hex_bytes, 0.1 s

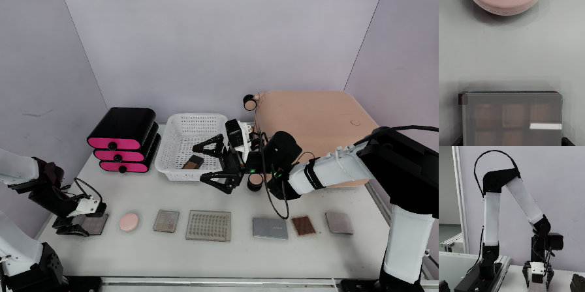R -42 373 361, -94 -24 -22, -23 1 97, 91. L -419 668 372, 36 93 0, 1 0 -100, 67. Camera 682, 0 67 75, 100 0 0

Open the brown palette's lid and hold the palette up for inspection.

80080080080080080001685F7E077C83E7F87D3657
